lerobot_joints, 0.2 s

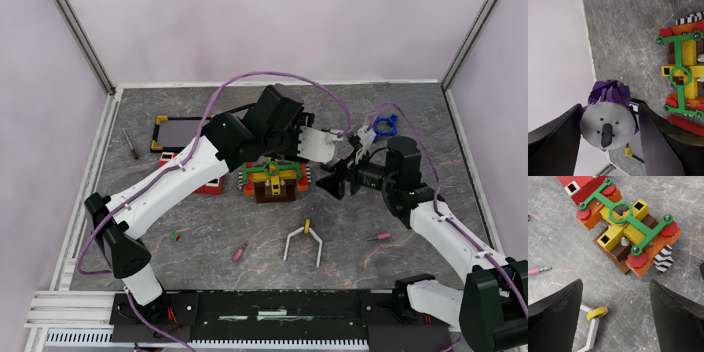R joints 13 66 35 6 -42 0, 285 -122 176, 50 81 -31, 76 -58 -28, 61. L joints -52 98 104 -47 -8 60, 328 -23 301, 57 -49 -65, -71 10 -70, 49. Camera -172 6 956, 50 3 -86, 1 -100 -3
{"right_j1.pos": 13.0, "right_j2.pos": 66.5, "right_j3.pos": 35.1, "right_j4.pos": 5.9, "right_j5.pos": -42.2, "right_j6.pos": -0.1, "right_grip.pos": 73, "left_j1.pos": -51.6, "left_j2.pos": 98.0, "left_j3.pos": 103.9, "left_j4.pos": -47.3, "left_j5.pos": -8.0, "left_j6.pos": 60.1, "left_grip.pos": 59}

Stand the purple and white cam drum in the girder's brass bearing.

{"right_j1.pos": 13.0, "right_j2.pos": 66.5, "right_j3.pos": 35.1, "right_j4.pos": 5.9, "right_j5.pos": -42.2, "right_j6.pos": -0.1, "right_grip.pos": 73, "left_j1.pos": -44.4, "left_j2.pos": 106.5, "left_j3.pos": 121.4, "left_j4.pos": -71.0, "left_j5.pos": 5.7, "left_j6.pos": 44.4, "left_grip.pos": 43}
